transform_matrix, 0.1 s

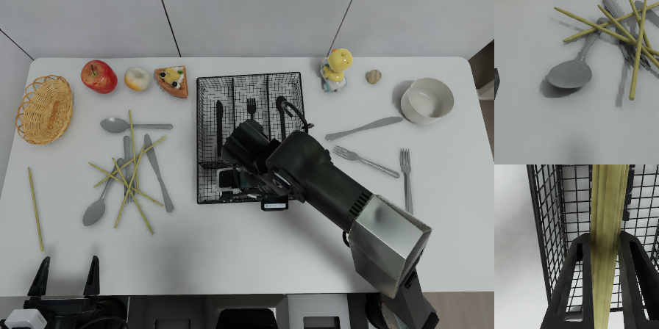R 281 -53 86, 14 2 -99, 99 1 14, 13. L 129 336 96, 99 -1 -11, 0 -100 8, 92. Camera 147 1 699, 27 -1 -96, -2 -100 1
right matrix: -0.014 0.990 0.143 0.281 1.000 0.012 0.021 -0.053 0.019 0.143 -0.990 0.086; gripper: 0.013
left matrix: 0.115 -0.001 0.993 0.129 0.084 -0.996 -0.011 0.336 0.990 0.085 -0.115 0.096; gripper: 0.092

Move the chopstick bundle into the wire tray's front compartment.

right matrix: -0.023 0.990 0.138 0.295 1.000 0.023 0.005 -0.037 0.002 0.138 -0.990 0.057; gripper: 0.007
